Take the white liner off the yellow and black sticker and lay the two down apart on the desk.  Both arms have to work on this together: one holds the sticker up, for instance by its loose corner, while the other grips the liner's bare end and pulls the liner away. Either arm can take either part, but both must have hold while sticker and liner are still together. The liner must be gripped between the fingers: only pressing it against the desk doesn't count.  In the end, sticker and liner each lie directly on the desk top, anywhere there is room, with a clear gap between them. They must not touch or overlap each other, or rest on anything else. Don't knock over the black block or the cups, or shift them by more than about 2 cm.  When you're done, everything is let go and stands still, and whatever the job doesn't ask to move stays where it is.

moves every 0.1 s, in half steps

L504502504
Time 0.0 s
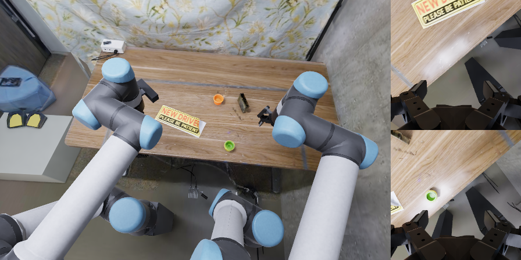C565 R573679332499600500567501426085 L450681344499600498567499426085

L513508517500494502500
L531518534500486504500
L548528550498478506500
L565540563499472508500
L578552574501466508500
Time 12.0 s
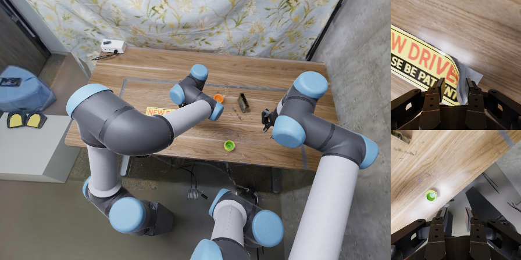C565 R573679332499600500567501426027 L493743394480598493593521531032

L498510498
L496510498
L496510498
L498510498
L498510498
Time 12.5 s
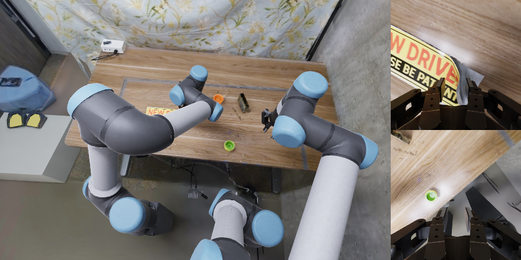C565 R573679332499600500567501426027 L493744393480598493593521531032

L498508498
L498508500
L498508500
L498510500
L498508498
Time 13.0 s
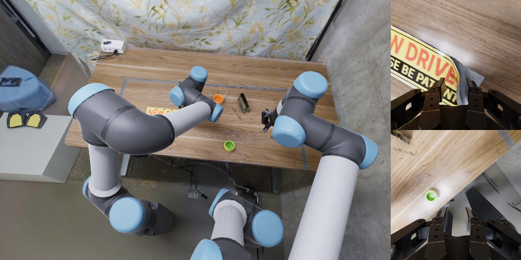C565 R573679332499600500567501426027 L493745393480598493593521531032

L496510498
L496508498
L498506500
hold
hold
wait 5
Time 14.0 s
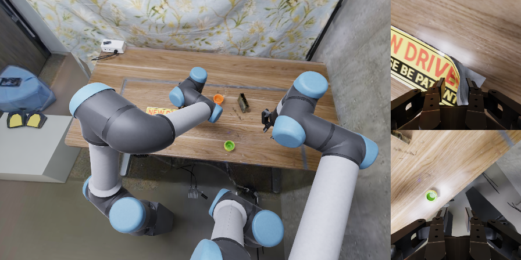C565 R573679332499600500567501426027 L493747393480598493593521531032

L500500500500500500468
L500500500500500500468
L500500500500500500469
L500500500500500500484
hold
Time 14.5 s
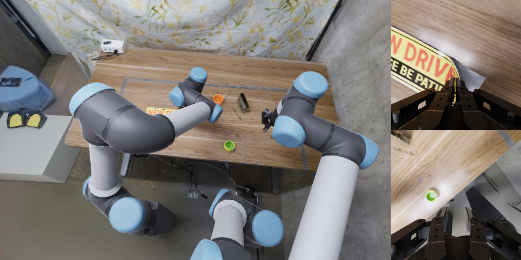C565 R573679332499600500567501426027 L493747393480598493593521531002

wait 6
L500488500
L500476500
L500466500
L500470502
L502480502
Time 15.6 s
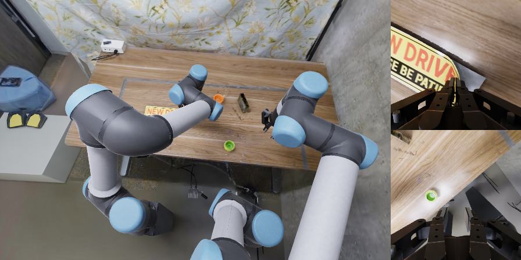C565 R573679332499600500567501426027 L492743393480598492592522531002

L502490504
L502492502
L502492502
L502494502
L502494502
L502494502
L502496502
L502496502
L502496502
L502496502
L502496502
L502496500
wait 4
L484476505497498488498
L451422516495492464498
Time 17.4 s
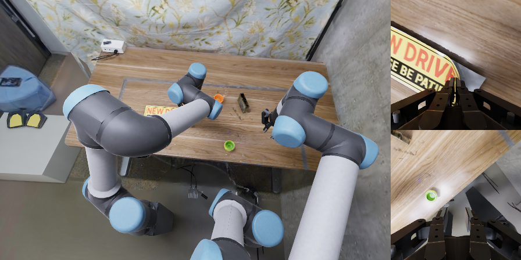C565 R573679332499600500567501426027 L491739394484598492593518532002

L420368524496490442498
L423368522498490446498
L457426511500496470498
L488478503501498492498
hold
